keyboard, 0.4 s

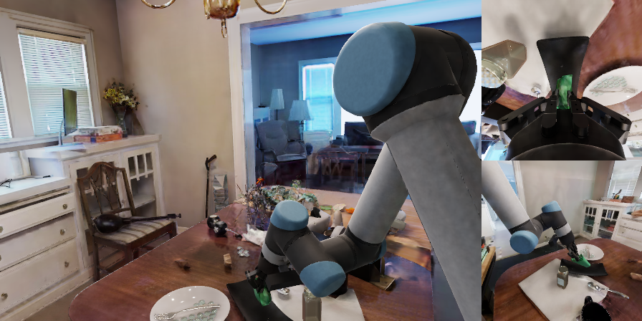R 47 494 777, -18 87 45, -95 -3 -32, 16. Camera 595, -1 18 98, 100 3 0

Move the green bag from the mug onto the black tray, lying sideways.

> x16
